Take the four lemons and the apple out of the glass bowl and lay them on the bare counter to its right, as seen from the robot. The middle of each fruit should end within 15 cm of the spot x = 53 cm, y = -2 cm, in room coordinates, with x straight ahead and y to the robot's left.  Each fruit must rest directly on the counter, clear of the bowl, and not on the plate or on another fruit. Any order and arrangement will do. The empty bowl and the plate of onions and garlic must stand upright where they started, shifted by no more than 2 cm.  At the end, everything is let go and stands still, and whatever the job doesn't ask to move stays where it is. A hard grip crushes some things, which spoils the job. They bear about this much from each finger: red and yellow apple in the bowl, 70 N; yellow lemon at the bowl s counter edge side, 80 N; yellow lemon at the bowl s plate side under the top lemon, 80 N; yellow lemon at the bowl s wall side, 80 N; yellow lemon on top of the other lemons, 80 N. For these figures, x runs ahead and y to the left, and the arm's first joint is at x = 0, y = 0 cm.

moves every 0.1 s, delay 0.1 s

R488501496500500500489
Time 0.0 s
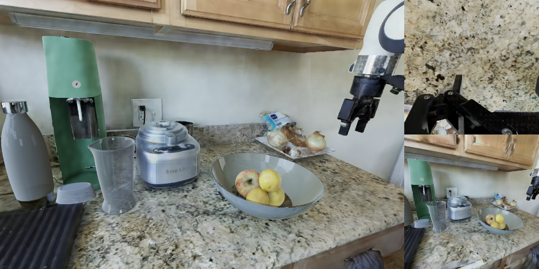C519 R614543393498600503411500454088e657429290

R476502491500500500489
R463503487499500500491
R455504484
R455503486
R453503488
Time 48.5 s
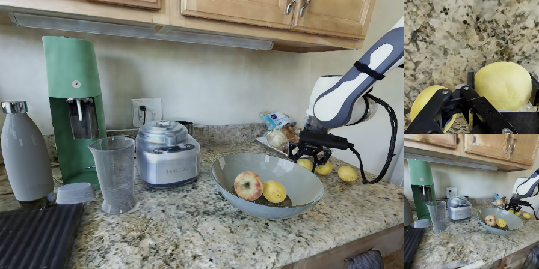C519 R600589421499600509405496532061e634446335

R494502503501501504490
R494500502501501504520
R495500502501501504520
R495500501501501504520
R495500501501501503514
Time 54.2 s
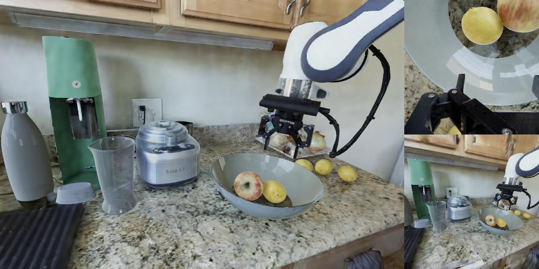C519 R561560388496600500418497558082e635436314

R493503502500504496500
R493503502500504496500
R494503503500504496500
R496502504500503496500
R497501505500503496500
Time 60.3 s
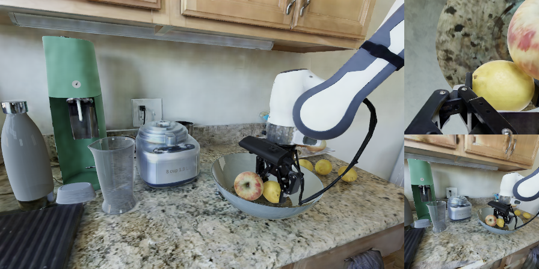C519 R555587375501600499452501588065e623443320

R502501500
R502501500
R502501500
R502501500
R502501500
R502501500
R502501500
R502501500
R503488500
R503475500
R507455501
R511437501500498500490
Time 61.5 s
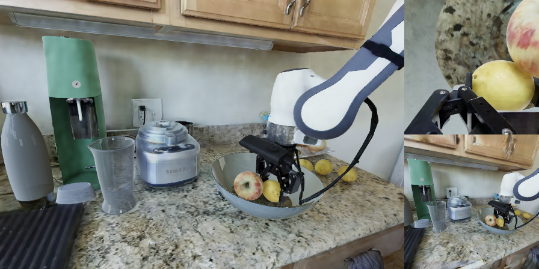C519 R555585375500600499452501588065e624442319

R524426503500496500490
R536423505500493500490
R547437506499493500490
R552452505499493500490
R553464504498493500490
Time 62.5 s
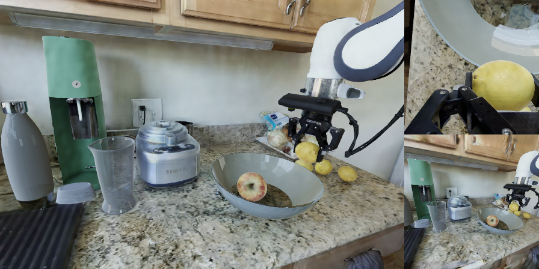C519 R581558384501600501444500583065e646431305

R551490505499493501490
R551493506499493501490
R550497507500492501490
R549499509500492501490
R547504509501492501490
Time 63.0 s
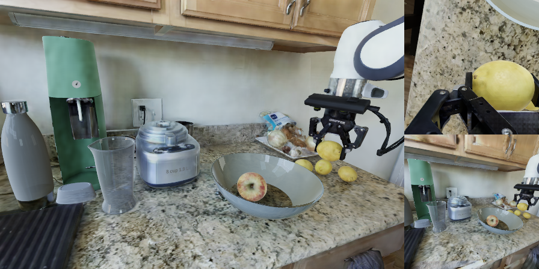C519 R599558388501600499439501579065e652430302

R546509510501493501490
R545512510501493501490
R541518509501493501490
R537524510501492500490
R533530510501492500490
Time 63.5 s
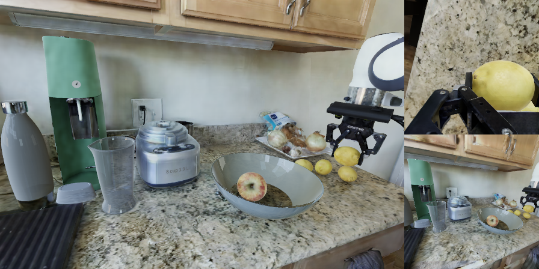C519 R616564391500600499435501576065e654430303

R526537509500492500490
R520539508500493500490
R514537507500494500490
R508527506500495501490
R504522505500497502490
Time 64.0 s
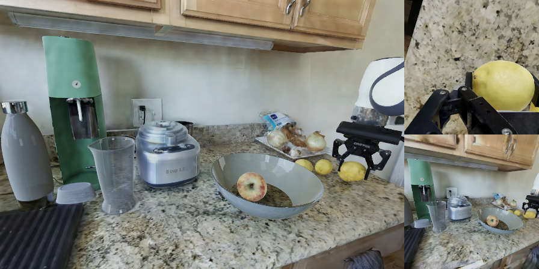C519 R625579393502600500429501570065e649432312

R502518505500498502490
R501515505
R501513504
R500510504
R499508504
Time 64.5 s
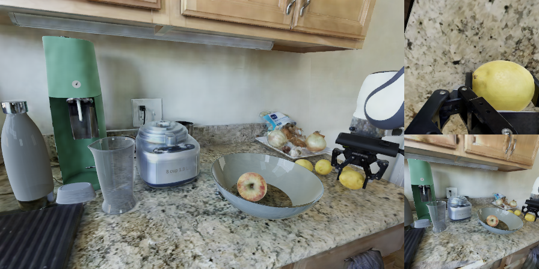C519 R626585393502600500428501570065e646435317

R498507504
R497507504
R497506504
R497505504
R497504504
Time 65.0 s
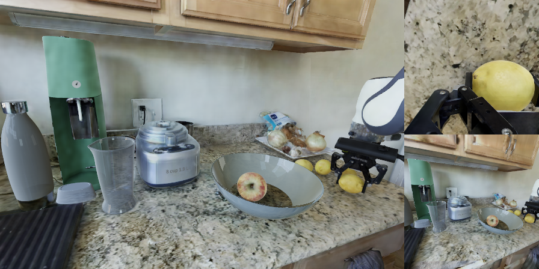C519 R627589393502600500428501570065e644436320

R497502505499499502520
R497501505499499502520
R497500505499499502520
R497500505500499502514
R498500505500499502505
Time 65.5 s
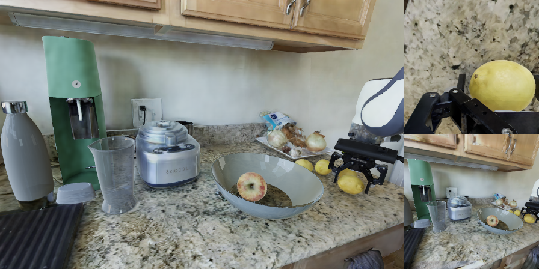C519 R627589393502600500428501570083e644436320

R498500504
R498500504
R498500503
R498500503
R498500503
R498500503
R498500503
R499500504
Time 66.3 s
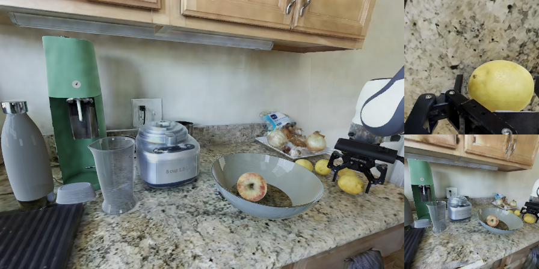C519 R626589393501600500428500569085e644436320

R499500504
R500501503
hold
hold
hold
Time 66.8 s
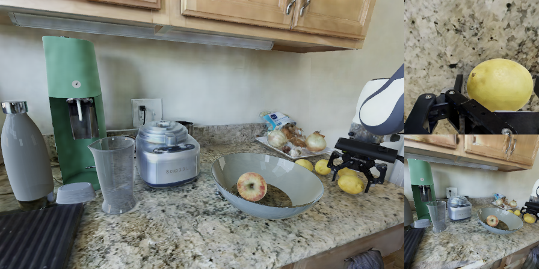C519 R626589394500600500428500569085e644436321

hold
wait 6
R499486499
R499473499
R492454497499499500500
R487438494499498499500
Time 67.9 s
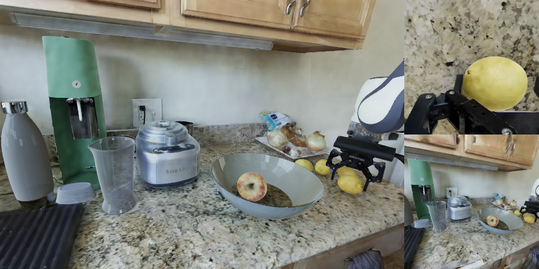C519 R625587395500600500427500569085e644436319

R473433489500498499500
R461435485500497499500
R455449481500497499500
R455463482500497498500
R459474484500498497500
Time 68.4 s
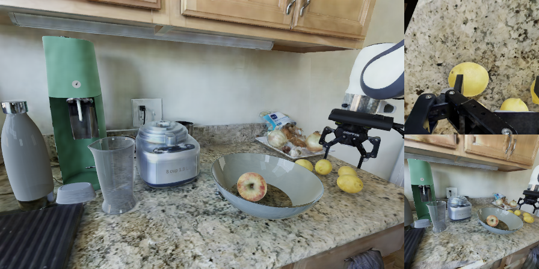C519 R612567393497600499423498564085e651431307

R474485488500500497500
R475488490500500496500
R472488490500499496500
R464487490500499497500
R472490492501500497500
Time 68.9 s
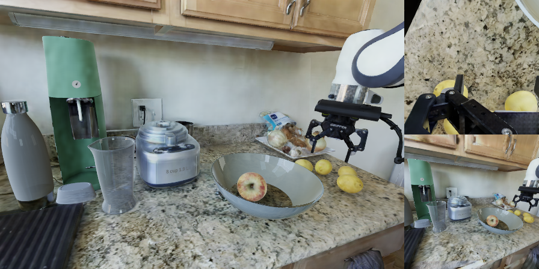C519 R598561389497600499421498561085e650431304

R470493492500500497500
R468495492500500496500
R462495491500499496500
R470497494500500496500
R469498494500500496500
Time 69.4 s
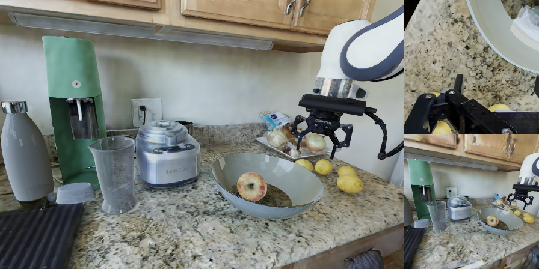C519 R582558386497600500418498557085e646431305

R467499494500500497500
R461498493500499497500
R470499494500500497500
R468500494500500497500
R465501494500500497500
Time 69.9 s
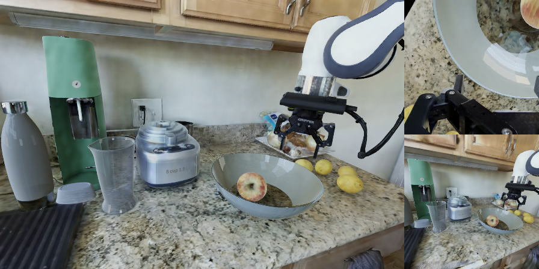C519 R570557383497600500416498555085e642433307

R459501493500500496500
R469501494500501496500
R467503495500500496500
R467504496501500496500
R465504496501499497500
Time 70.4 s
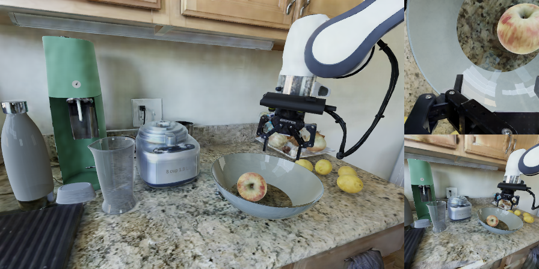C519 R557558380497600498415498552085e636435310

R475503497501500496500
R479504498502500496500
R482503500502500496500
R483503500502500496500
R485503499502500496500
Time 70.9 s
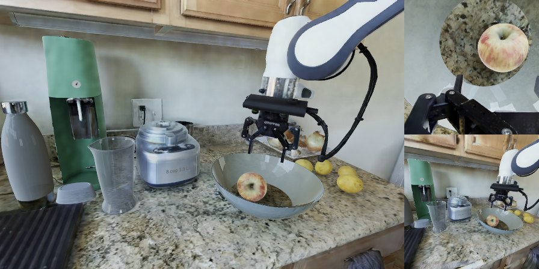C519 R545559378497600498413498549085e630438314

R491502500502501496500
R493502501502501496500
R495501501502501496500
R494501501502501496500
R494502500502501496500
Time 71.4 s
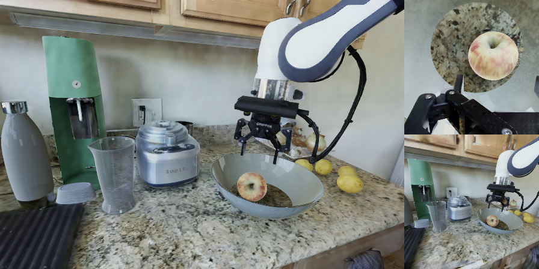C519 R541560378497600497412498547085e627439315

R496501500503501496500
R496502500503501496500
R496501500503501496500
R498501501502502496500
R500500502502502496500
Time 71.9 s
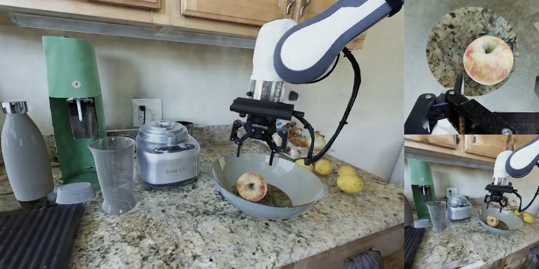C519 R539561377497600497411498546085e626440316

R502500502502502496500
R503499502503502496500
R503499502503502496500
R503499502503502496500
R503499501502502496500
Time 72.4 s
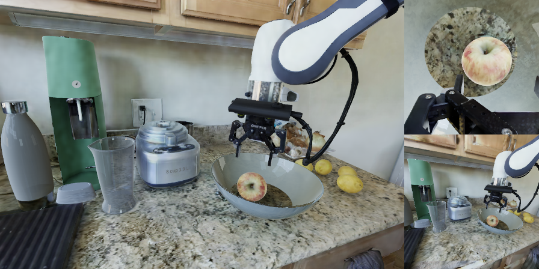C519 R538562377497600497411499546085e625441316

R503499501502502496500
R503499501502502497500
R503499501503502497500
R503499501503502497500
R503499501503502497500
R503499501503502497500
R503499501503502497500
R503498501502502497500
R502498500501502498500
R503498501
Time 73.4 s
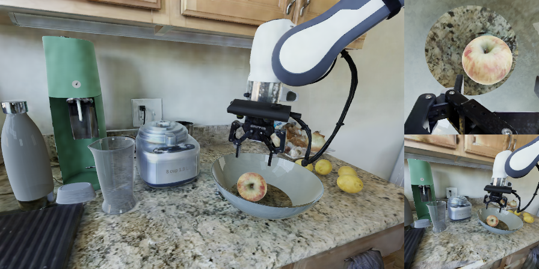C519 R538562377499600499412499547085e625441316

R503498502
R503498502
R503498502
R503498502
R502499501
hold
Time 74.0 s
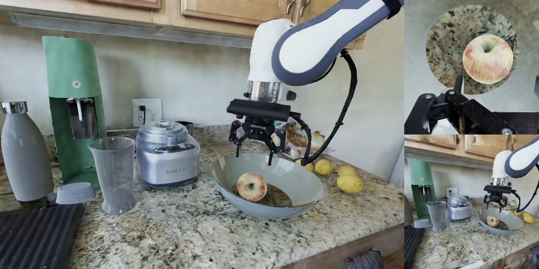C519 R539561378500600499412500548085e625441316

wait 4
R502509498
R504520497
R504530497
R503538497
R501541499
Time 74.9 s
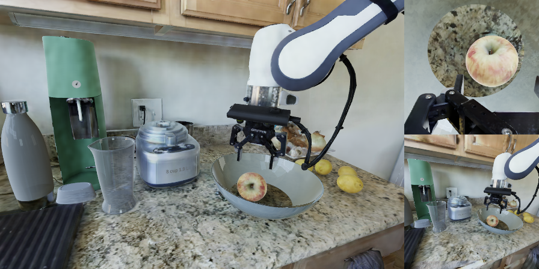C519 R540567377501600499412502548085e623442317

R500539499
R500530500
R499525500
R499520501
R500517500
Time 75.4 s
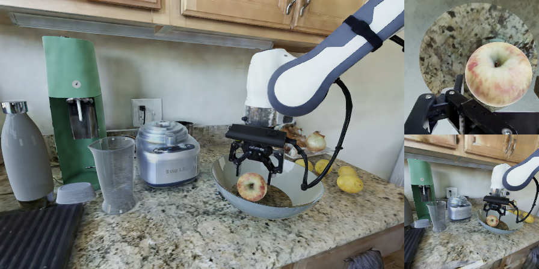C519 R540577377502600498412502548085e619445320

R500516500
R500515500
R500513500
R500512500
R500511500
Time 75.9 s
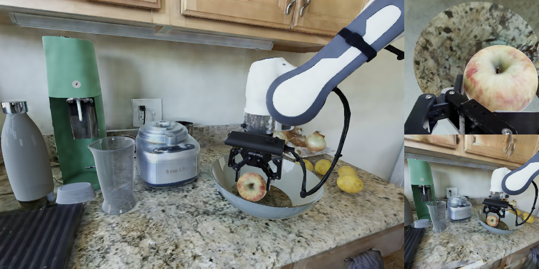C519 R540581377502600498412502548085e617447322

R500511500
R500510500
R500509500
R500507500
R500506500501500502460
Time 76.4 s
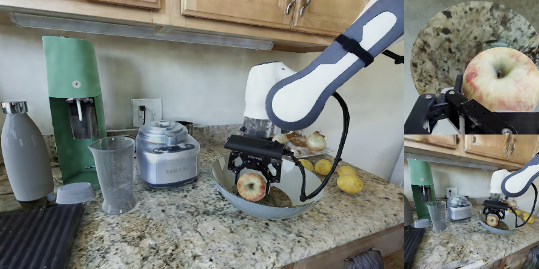C519 R540584377502600498412502548085e617448322

R500505500501500502460
R500504500501500502460
R500505500501500502460
R500505500501500502460
R500505500501500502460
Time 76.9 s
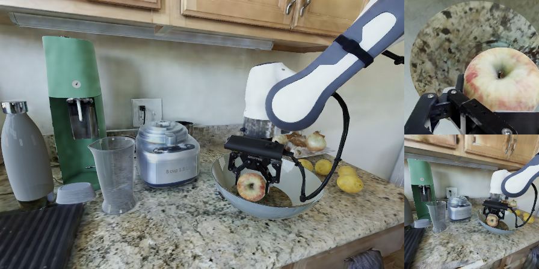C519 R540584377502600498412502548083e617448322

R500505500
R500505500
R500505500
R501505500
R501504500
R501504500
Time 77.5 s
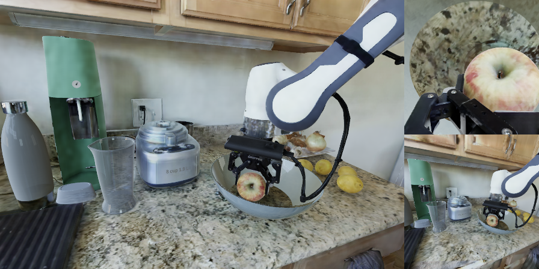C519 R540583377501600499412502548083e617447322

R501504500
R501504500
R501504500
R501504500
R501504500
R501504500
R501491500
R501479500
R505458502
R509439503
R523427505
R534424507
R549432509
R559443510
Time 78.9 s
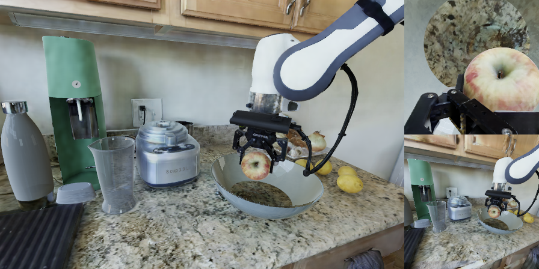C519 R543566381501600501413500549083e625441317

R561458508
R557469506498498501490
R551476503497498501490
R548482502497497502490
R547485503497497502490
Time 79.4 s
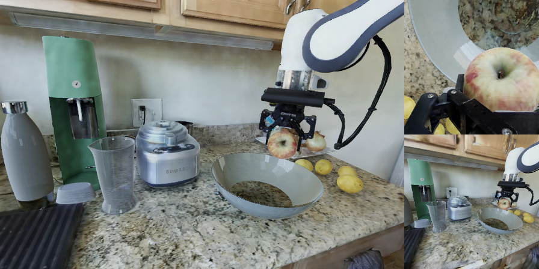C519 R565553388502600502413501550083e638434310

R546487503497497502490
R546491504498498503490
R546495504498498503490
R544497505498498503490
R541504506499498504490
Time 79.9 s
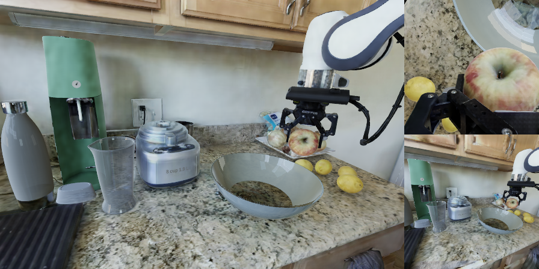C519 R583553393504600500413503550083e644432308

R539510507499497504490
R536514507499497504490
R531521505499498504490
R525527505500498504490
R520532505500498504490
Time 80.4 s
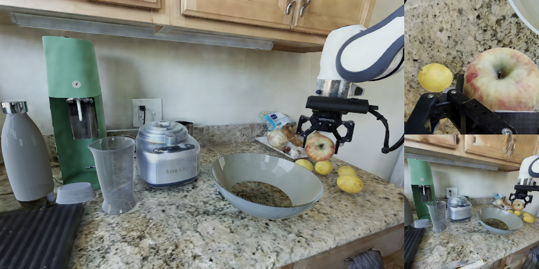C519 R597561396503600500413503549083e645433310

R514538504499498504490
R509539504499498503490
R506537504499498503490
R502526504500498503490
R501521503500499503490
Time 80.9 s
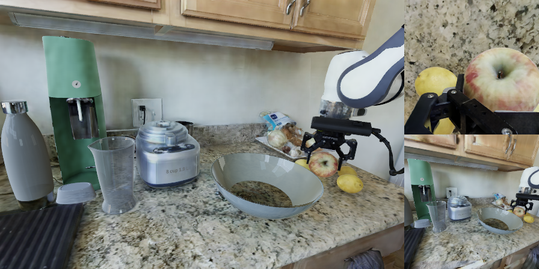C519 R602574397503600500413503549083e642435315

R500516503500499503490
R499514503500499503490
R499512503500499503490
R499509502500499503490
R499507502499499503490
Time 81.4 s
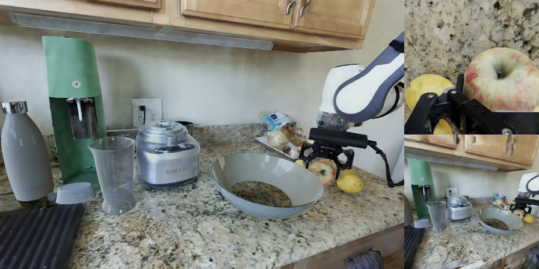C519 R603582397503600500413503549083e639437320

R499506502499498504490
R498506502500498504490
R498504503500499503490
R498503502500499503490
R497502502500499503490
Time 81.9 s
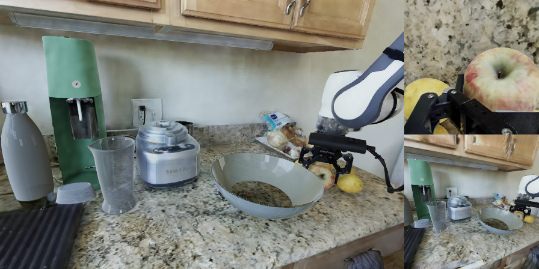C519 R603586397503600500413503549083e637438322

R497500502500499503514
R497500502500499503505
R497500501500499503505
R498500501499499503500
R498501500499499503500
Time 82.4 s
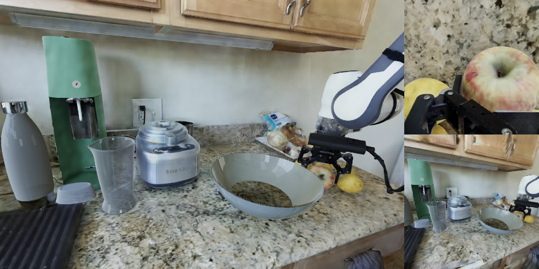C519 R603585398502600500413502549088e637439322

hold
hold
hold
hold
hold
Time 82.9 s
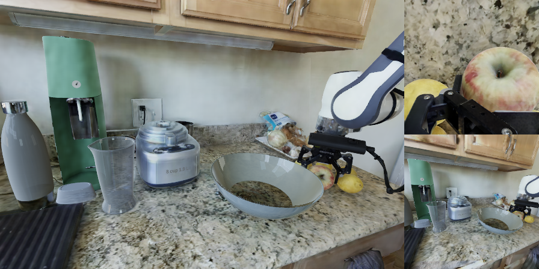C519 R602586398501600500413501549088e637439322

hold
hold
hold
hold
hold
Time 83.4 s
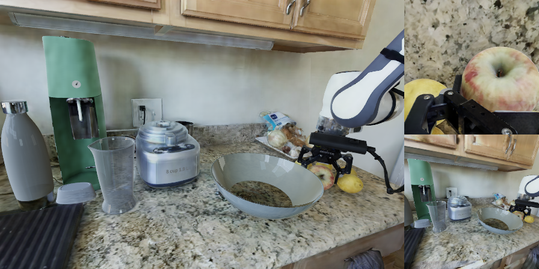C519 R602586398500600500412500548088e638438322

R500486500
R500473500
R500457500
R502443500
R506435502
R510433504
R515439507
